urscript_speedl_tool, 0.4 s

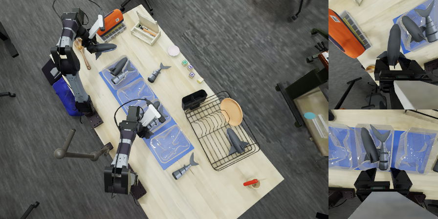R -110 1168 246, 25 95 20, 63 -1 -77, 62. L -428 1126 748, 23 97 2, 14 -2 -99, 47. Camera 1258, 0 96 29, 100 0 0

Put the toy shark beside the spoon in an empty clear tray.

speedl(in_tool([0.113, 0.029, 0.001, 0.01, 0.03, -0.32]), a=5) # right
rq_move(63) # right
speedl(in_tool([0.057, 0.099, 0.001, 0.03, 0.01, -0.22]), a=5) # left
rq_move(245) # left
